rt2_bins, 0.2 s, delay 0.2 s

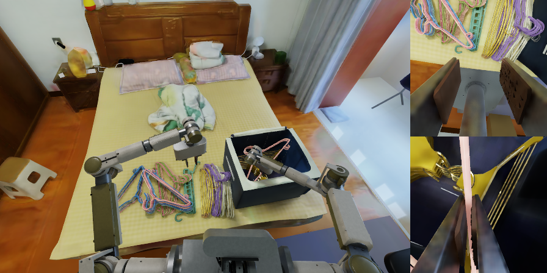R 605 -305 258, 7 -34 -94, -73 -66 18, 4. L 486 146 542, 0 1 -100, 34 -94 -1, 39. Camera -52 78 1407, 64 0 -77, 2 -100 1

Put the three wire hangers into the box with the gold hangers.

0 128 132 101 152 133 135 255 128 128 128 128 128 128 135
